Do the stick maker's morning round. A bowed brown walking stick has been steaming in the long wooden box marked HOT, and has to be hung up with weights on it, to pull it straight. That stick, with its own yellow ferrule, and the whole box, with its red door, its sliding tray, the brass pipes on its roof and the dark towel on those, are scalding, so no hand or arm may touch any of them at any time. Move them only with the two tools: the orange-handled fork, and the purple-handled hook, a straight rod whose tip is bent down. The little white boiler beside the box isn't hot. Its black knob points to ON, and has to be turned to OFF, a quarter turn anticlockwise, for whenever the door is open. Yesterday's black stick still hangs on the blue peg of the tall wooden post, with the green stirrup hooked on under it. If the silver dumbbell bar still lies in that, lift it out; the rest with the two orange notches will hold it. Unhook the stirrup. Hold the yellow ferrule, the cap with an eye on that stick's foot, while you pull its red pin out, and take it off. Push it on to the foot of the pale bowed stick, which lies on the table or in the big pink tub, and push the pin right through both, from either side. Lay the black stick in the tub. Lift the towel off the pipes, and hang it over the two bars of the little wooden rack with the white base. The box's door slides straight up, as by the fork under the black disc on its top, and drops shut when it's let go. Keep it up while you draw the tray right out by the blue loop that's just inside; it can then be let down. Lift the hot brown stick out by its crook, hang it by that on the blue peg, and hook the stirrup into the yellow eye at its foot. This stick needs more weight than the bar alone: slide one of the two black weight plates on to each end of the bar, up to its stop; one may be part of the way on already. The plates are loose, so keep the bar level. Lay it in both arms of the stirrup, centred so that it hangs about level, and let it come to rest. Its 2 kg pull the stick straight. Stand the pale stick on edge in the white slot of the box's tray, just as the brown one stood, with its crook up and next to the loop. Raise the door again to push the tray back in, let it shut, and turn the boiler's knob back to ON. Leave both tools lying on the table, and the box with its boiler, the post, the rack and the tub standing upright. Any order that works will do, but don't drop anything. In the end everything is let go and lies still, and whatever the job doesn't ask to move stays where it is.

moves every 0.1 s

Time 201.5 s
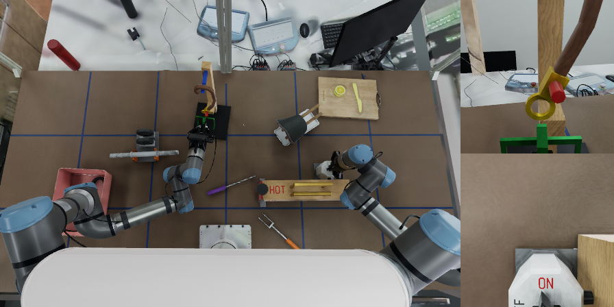C576 R626835311498600500500500400015 L468825370513534593599500486011

hold
R500500500500500500517
R500500500499500500517
R500500500499500500517
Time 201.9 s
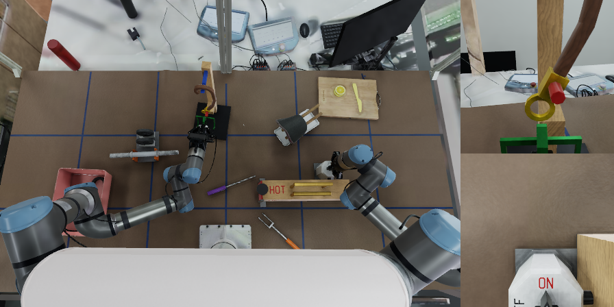C576 R626835311498600500500500400014 L469825370513534593599500486011

R500500500499500500517
R500493500500500500514
R500487501
R500472501
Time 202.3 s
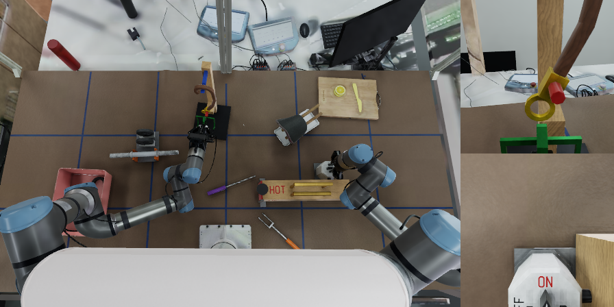C576 R626834311498600499500499400030 L469825370513534593599500486011

R501459501
R501459500
R502461500
R501473500
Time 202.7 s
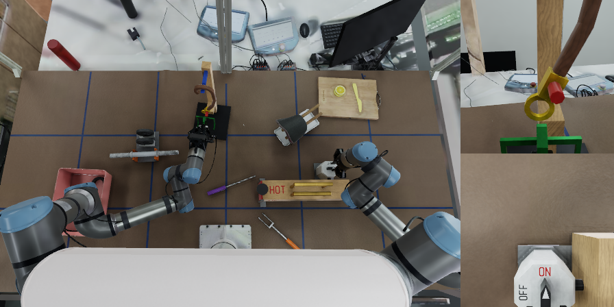C576 R626825311498600500500500400030 L469825370513534593599500486011

R501482500
R501490500
R501495500
R500497500
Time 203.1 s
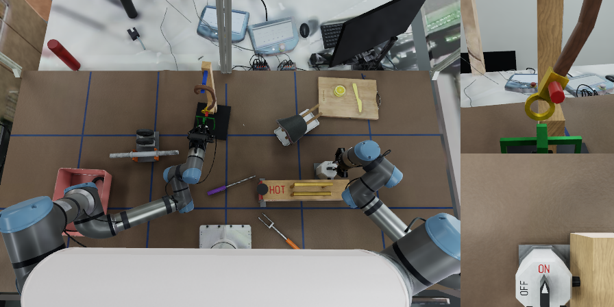C576 R626822311498600500500500400030 L469825370513534593599500486011

hold
hold
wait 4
L500500504
L501499508
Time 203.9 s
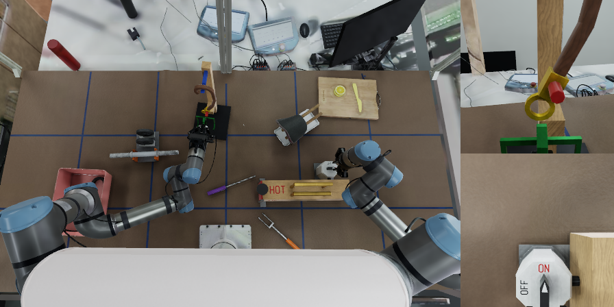C576 R626821311498600500500500400030 L469825370513534593599500486011

L501499513
L502498516
L503499518
L503499518
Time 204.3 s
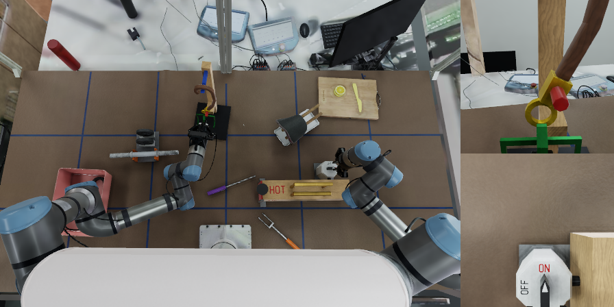C576 R626821311498600500500500400030 L469825373513534593599500486011

L503499517
L503499516
L502501512
L502502508
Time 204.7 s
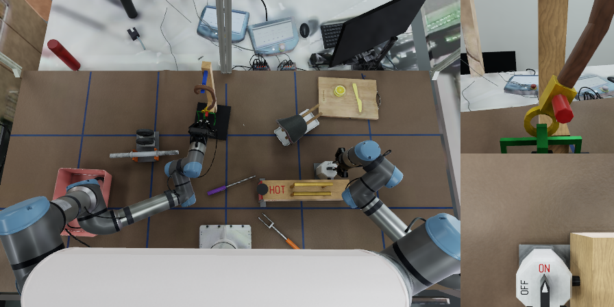C576 R626821311498600500500500400030 L469825377513534593599500486011

L502503505
L502504502
L505503501
L508503500
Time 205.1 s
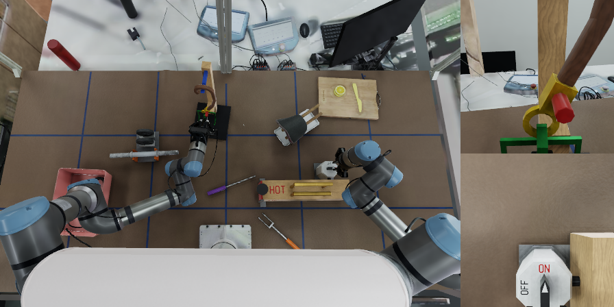C576 R626822311498600500500500400030 L470826378513534593599500486011

L508502500
L507501499
L505501499500500500520
L503500499500500500520
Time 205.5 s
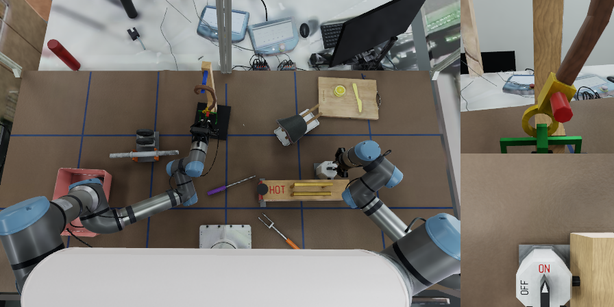C576 R626822311498600500500500400030 L471826378513534593599500486011

L502500499500500500520
L501500499500499500520
L501500500500499500517
hold
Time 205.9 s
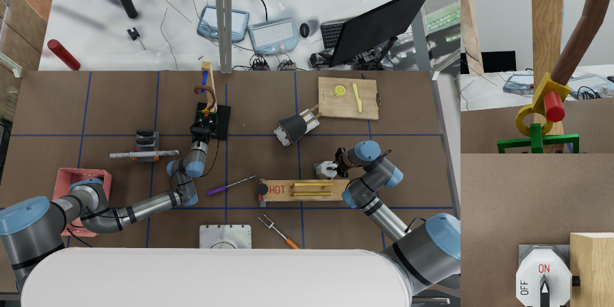C576 R626822311498600500500500400030 L472826378513534593599501486030

hold
hold
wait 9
L499499494
L498496488
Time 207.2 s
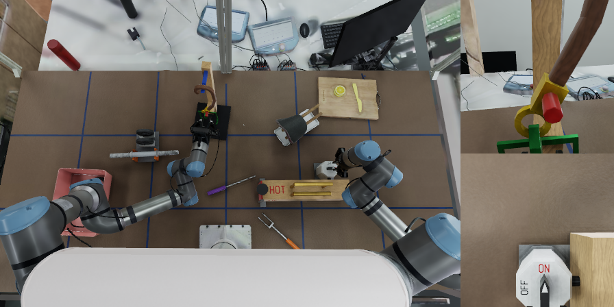C576 R626822311498600500500500400030 L472826378513534593599500486030

L495490471
L493485455
L486482445498503502500
L479481440496506504500
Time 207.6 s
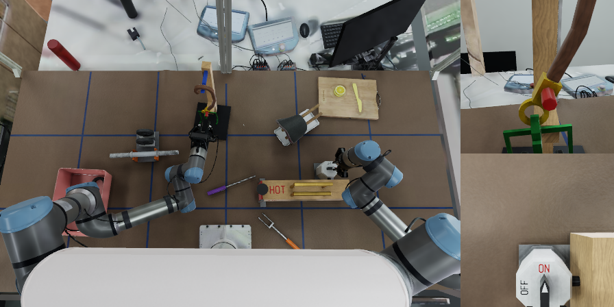C576 R626822311498600500500500400030 L470823369513535593599501486030

L464487448491513510500
L450493458486519515500
L434502470480527522500
L421507480475532526500
